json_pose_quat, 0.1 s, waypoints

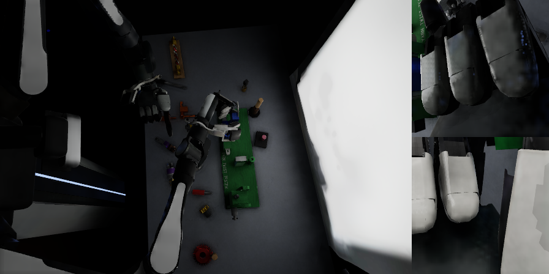R 494 158 98, 67 -5 -74, -6 -100 1, 22, tips 34 96 68, 35 47 74, 22 72 5, 35 72 -11, 50 70 -24. L 264 140 180, 74 -64 21, -4 -36 -93, 89, tips 29 -130 75, 34 -14 79, 19 -71 12, 34 -70 -2, 41 -78 -26. Camera 358 -130 866, 3 29 -96, 99 -11 0
{"right": {"position": [0.494, 0.158, 0.098], "rotation": [0.014, 0.931, -0.027, 0.363], "gripper": 0.022, "thumb": [0.034, 0.096, 0.068], "index": [0.035, 0.047, 0.074], "middle": [0.022, 0.072, 0.005], "ring": [0.035, 0.072, -0.011], "little": [0.050, 0.070, -0.024]}, "left": {"position": [0.264, 0.140, 0.180], "rotation": [0.213, -0.344, 0.526, -0.748], "gripper": 0.089, "thumb": [0.029, -0.130, 0.075], "index": [0.034, -0.014, 0.079], "middle": [0.019, -0.071, 0.012], "ring": [0.034, -0.070, -0.002], "little": [0.041, -0.078, -0.026]}}

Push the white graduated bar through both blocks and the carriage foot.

{"right": {"rotation": [0.018, 0.932, -0.022, 0.361], "gripper": 0.045, "thumb": [0.033, 0.102, 0.070], "index": [0.035, 0.042, 0.076]}, "left": {"position": [0.264, 0.139, 0.180], "rotation": [0.215, -0.348, 0.522, -0.749], "gripper": 0.094, "index": [0.034, -0.015, 0.079]}}
